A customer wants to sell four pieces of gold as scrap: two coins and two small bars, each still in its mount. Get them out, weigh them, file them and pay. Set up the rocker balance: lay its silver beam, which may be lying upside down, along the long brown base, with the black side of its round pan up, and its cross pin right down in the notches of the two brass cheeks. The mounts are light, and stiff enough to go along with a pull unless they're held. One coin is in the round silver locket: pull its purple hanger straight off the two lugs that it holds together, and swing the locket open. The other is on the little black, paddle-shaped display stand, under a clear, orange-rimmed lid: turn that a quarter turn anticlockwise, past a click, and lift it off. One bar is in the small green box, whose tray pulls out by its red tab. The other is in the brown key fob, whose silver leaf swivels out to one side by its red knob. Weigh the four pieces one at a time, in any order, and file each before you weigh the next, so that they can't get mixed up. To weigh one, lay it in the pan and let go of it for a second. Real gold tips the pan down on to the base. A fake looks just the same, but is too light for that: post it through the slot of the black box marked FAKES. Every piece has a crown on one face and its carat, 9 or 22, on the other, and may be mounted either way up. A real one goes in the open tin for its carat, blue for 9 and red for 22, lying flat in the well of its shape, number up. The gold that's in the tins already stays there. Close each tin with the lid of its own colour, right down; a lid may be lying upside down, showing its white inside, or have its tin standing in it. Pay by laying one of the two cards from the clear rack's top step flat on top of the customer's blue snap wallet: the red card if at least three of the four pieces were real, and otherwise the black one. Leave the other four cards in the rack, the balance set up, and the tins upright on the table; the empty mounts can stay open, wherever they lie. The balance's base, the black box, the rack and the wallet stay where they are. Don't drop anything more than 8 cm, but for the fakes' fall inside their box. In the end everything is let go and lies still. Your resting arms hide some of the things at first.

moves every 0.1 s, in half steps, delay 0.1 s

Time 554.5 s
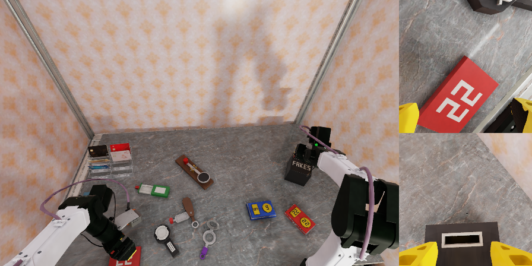C547 R614673377531574559589500454045 L437687293531595491567471432078

L504510494534558504500
L504510494534558504500
L502512494534558502500
L502510496532554502500
L502510498530552501500
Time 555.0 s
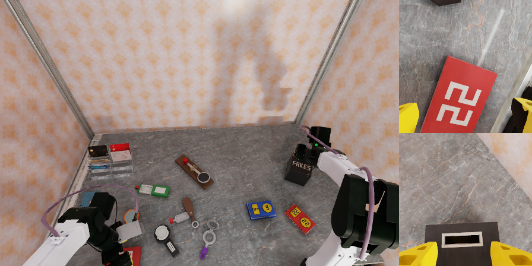C547 R614673377531574559589500454045 L439689289529595494541482411078

L502508502528544501500
L502510502526542501500
L502510502526540503500
L502510502526540503500
L502506506522530503500
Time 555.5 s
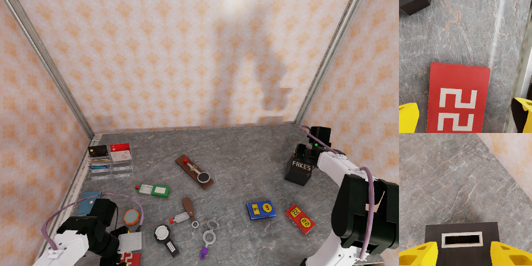C547 R614673377531574559589500454045 L440691286529596497518492402078

L499502512518518501500
L497500514514510501500
L497502514512508501500
L497500514512506501500
L499500512510504500500
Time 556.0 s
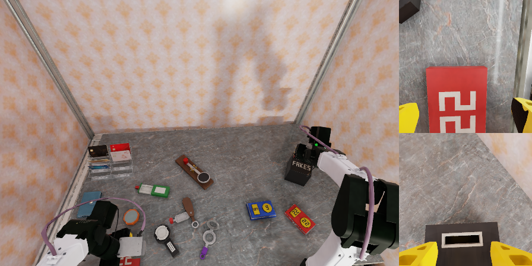C547 R614673377531574559589500454045 L440691286528596498511495401078

L498500510510502500500
L498500508506502502500
L498502504
hold
hold
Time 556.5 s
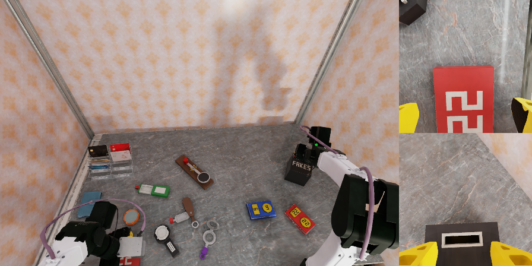C547 R614673377531574559589500454045 L440691288528596502510500400078

hold
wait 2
L502508498
L506516498
L508524500
L508526502500500502500
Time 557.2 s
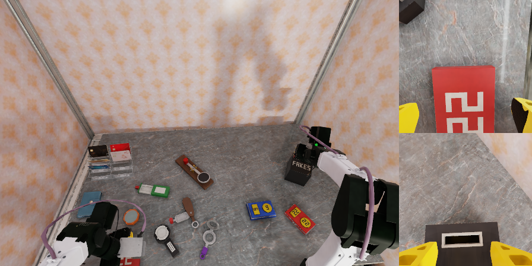C547 R614673377531574559589500454045 L440693287528596501508499400078

L508526506
L508522508
L506516508
L506514508
L506514506
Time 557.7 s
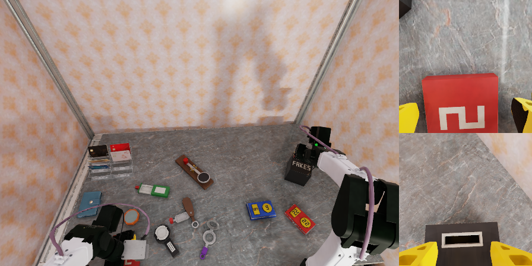C547 R614673377531574559589500454045 L441697287527596502508500400078

L506514504
L506514504
L506514506
L504510504
L504506504
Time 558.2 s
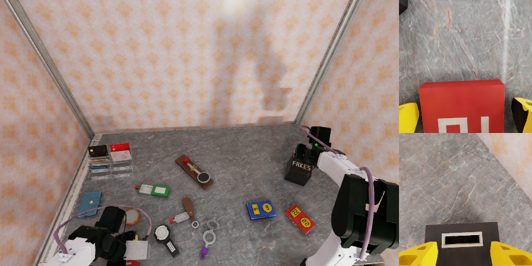C547 R614673377531574559589500454045 L442700287527596502508500400078

L502502504
hold
hold
hold
hold
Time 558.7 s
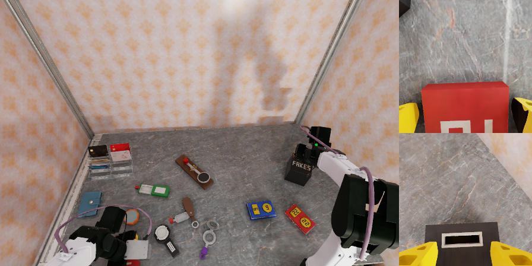C547 R614673377531574559589500454045 L442700288527596502508500400078

hold
L502500498500500500481
L502500498500500500481
L500500500500500500489
L500500500500500500495
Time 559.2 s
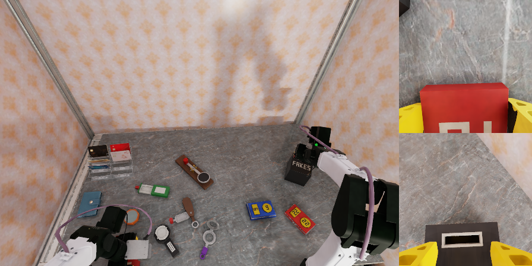C547 R614673377531574559589500454045 L442701288527596502509500400064

L500500500500500500495
L500500500500500500495
L500500500500500500505
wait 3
L500494500
L500486500
L500478500
L500470500
L500462500
L500456504
L504434504
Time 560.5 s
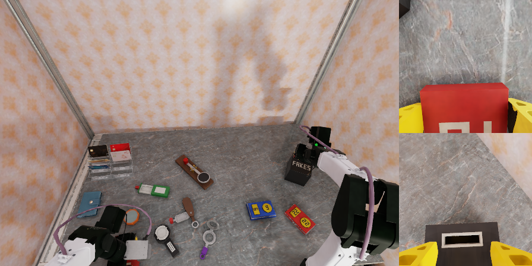C547 R614673377531574559589500454045 L442698288527596502509500400064

L506416502
L532416502
L556428497
L572444491494500500500
L546460496494492502500
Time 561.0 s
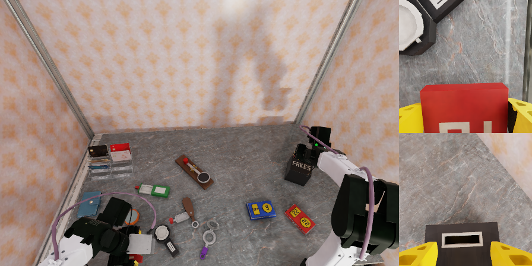C547 R614673377531574559589500454045 L451686288528596503503502400064

L548468506494488502500
L560474509496488502500
L582470512498494500500
L567472519504492498500
L571472529506490496500
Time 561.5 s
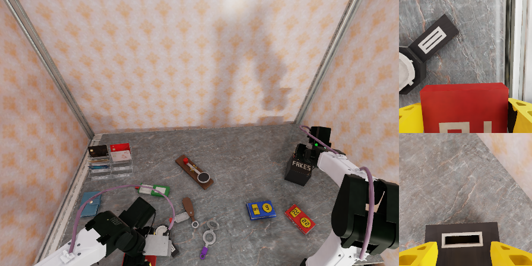C547 R614673377531574559589500454045 L462684286524597496502495400064

L581474532508490494500
L599474533508494494500
L583474532510494492500
L585476532510494490500
L589478530508494490500
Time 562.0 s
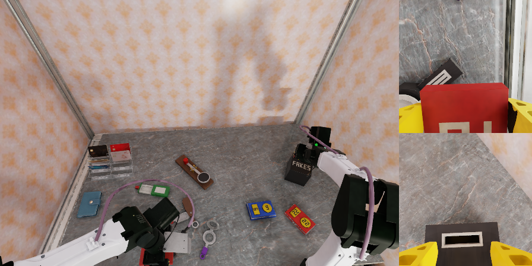C547 R614673377531574559589500454045 L475683288523597497503496400064

L605480531508496492500
L587480530508496490500
L587480530508496490500
L591480528508496490500
L607482527508498492500
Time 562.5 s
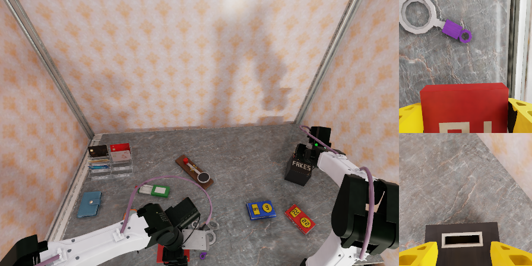C547 R614673377531574559589500454045 L489683290523597497503496400064

L589482524508498490500
L589484524506498490500
L591486524506498492500
L607490525506500492500
L585490520506500492500
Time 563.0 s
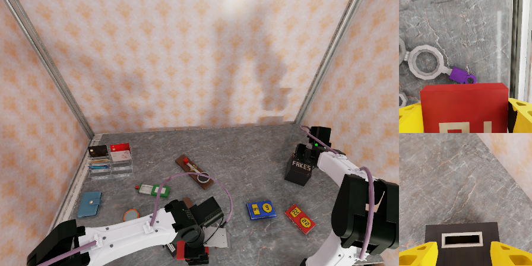C547 R614673377531574559589500454045 L505684291524597497501496400064

L583492520506498492500
L589492522506498494500
L605496523504500494500
L583496518504500494500
L573502514
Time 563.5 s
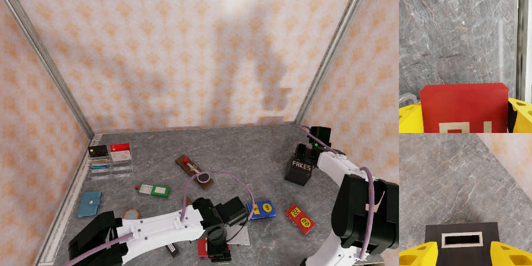C547 R614673377531574559589500454045 L522685294526597498500497400064

L577504514
L595508517502500498500
L574508512
L566516511
L556522509502500502500
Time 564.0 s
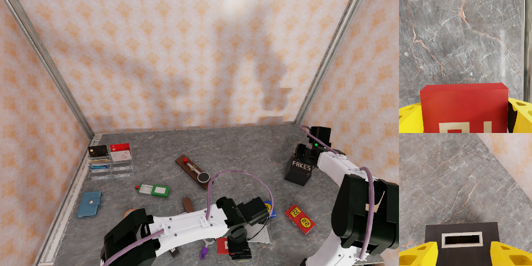C547 R614673377531574559589500454045 L536688295527596498500498400064

L562526509
L546520506
L530522505
L522522507
L520524509
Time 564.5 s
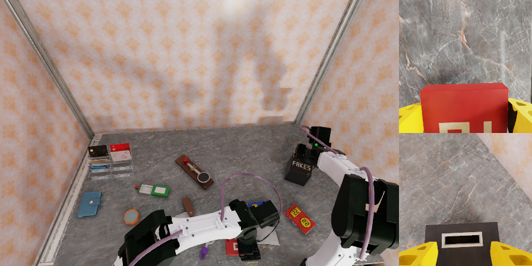C547 R614673377531574559589500454045 L542693295526597497500497400064

L520528509
L522524509
L524522509504502494500
L522520509504502494500
L518524507
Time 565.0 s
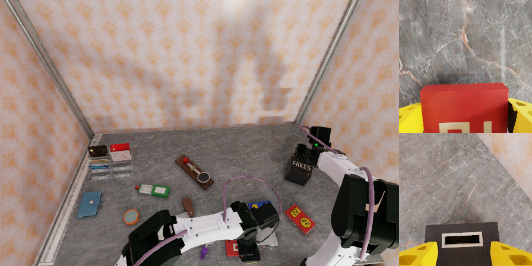C547 R614673377531574559589500454045 L543697296526597497500497400064

L514530505
L510530504
L510526504
L510520504
L510516504
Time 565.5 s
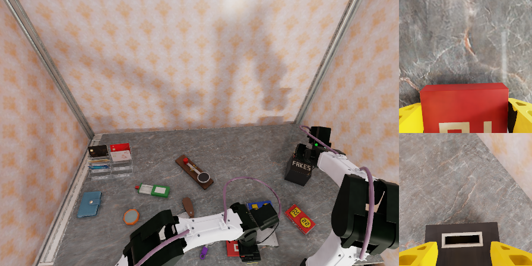C547 R614673377531574559589500454045 L544699296526596498500498400064

L508514504
L508514502
L506514502
L504508502
L504502502
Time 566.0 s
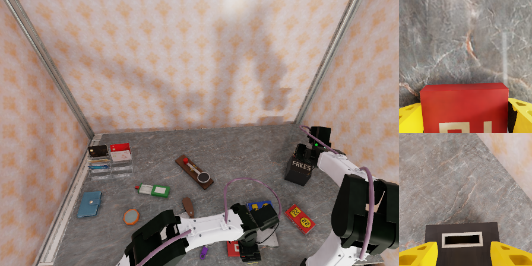C547 R614673377531574559589500454045 L544700296527596498500498400064

hold
hold
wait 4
L502502500500500500530
L502502500500500500530
R479488483494488498534 L500492500500500500518
